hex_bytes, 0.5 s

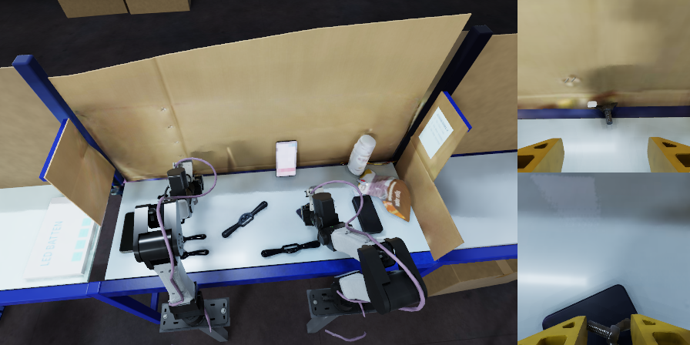R 170 929 484, -12 67 73, 98 -1 18, 25. L -278 909 601, -7 55 83, 100 0 8, 49. Camera 970, -2 82 57, 100 2 0

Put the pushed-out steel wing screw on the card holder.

7FE800800813801805C208008008008008008007A0
